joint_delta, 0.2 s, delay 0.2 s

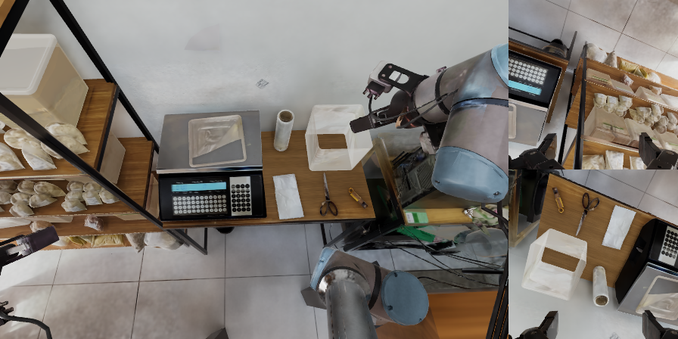R joints 46 -126 111 -94 -71 -40, 373 -360 526, 45 1 -89, 0 100 1, 88. L joints 72 -125 111 -103 -81 -15, 381 365 536, 48 1 -88, 1 100 2, 87. Camera 144 19 1018, 40 -17 -90, -39 -92 0

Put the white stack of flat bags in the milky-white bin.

R521496546476489453460
